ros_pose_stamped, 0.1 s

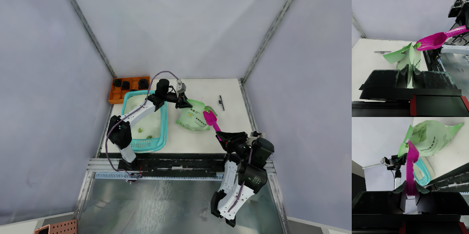R 88 -195 346, 86 32 -40, -37 -14 -92, 20. L 304 -69 282, -11 -98 -14, -99 9 14, 10. Camera -162 -7 970, 49 3 -87, 2 -100 -3
right_pose: {position: {x: 0.0882, y: -0.1947, z: 0.3462}, orientation: {x: -0.686, y: 0.477, z: -0.314, w: 0.451}}
right_gripper: {position: 0.0201}
left_pose: {position: {x: 0.3043, y: -0.0687, z: 0.2825}, orientation: {x: 0.539, y: -0.527, z: 0.403, w: 0.519}}
left_gripper: {position: 0.0100}

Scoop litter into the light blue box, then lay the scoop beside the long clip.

right_pose: {position: {x: 0.0842, y: -0.1866, z: 0.3445}, orientation: {x: -0.702, y: 0.379, z: -0.314, w: 0.514}}
right_gripper: {position: 0.0000}
left_pose: {position: {x: 0.3100, y: -0.0658, z: 0.2774}, orientation: {x: 0.545, y: -0.526, z: 0.410, w: 0.509}}
left_gripper: {position: 0.0004}
